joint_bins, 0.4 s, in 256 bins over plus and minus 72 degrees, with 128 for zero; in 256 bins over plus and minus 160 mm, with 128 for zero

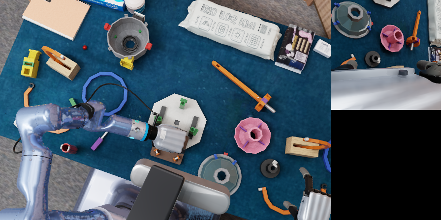R joints 1 -55 2 -107 -92 89 3, 308 -385 234, 39 51 -76, 89 2 46, 99, tips -22 47 137, -29 165 135, -29 84 76, -47 87 73, -63 88 64. L joints -69 -93 4 -70 117 47 -6, 311 -1 43, -26 -2 -96, 4 -100 1, 31, tips 32 82 134, 38 133 132, 36 85 76, 53 87 71, 71 91 66. Camera 214 -22 1363, 16 6 -99, 35 -94 0

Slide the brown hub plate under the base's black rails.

128 128 128 128 128 128 128 255 128 128 128 128 128 128 128 128 128 128 128 128 128 128 128 124 125 131 143 131 135 116 0 128 128 128 128 128 128 128 128 128 128 128 128 128 128 128
